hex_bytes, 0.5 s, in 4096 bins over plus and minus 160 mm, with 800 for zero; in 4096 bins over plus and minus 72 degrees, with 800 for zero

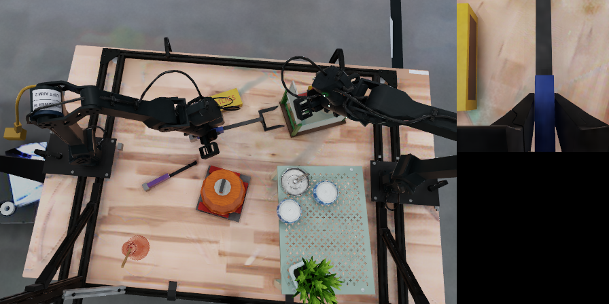R 235 810 379, -27 77 58, -90 0 -43, 17. L -33 953 312, 50 86 13, 26 -1 -97, 13. Camera 1005, 1 97 25, 100 -1 0

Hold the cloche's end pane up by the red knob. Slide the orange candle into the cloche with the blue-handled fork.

8B68038E27FB7FC7FDED678D8408978008267FDFFF
